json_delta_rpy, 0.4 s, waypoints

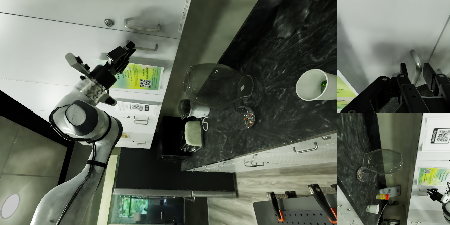R 621 -233 622, 72 -40 -57, -48 -88 0, 31. Camera 131 -597 552, 54 83 -13, 0 -16 -99

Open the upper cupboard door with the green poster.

{"arm": {"position": {"x": 0.2, "y": -1.9, "z": 1.1}, "rotation": {"roll": -0.1, "pitch": 0.2, "yaw": -1.0}}}
